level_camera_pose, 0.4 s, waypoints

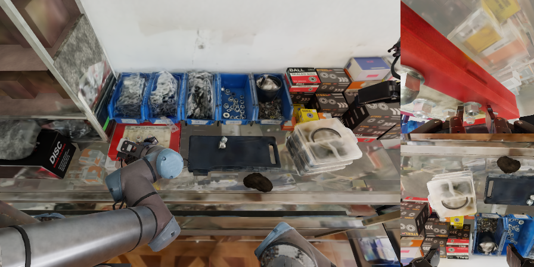R 371 332 291, 2 87 49, -100 2 -1, 87. L -260 700 382, -57 63 52, -67 -1 -74, 32. Camera 765, -1 84 54, 100 1 0
R593583323502587549400502499087 L435675345443563552433499426032

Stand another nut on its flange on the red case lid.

L446665344443564551437504423039
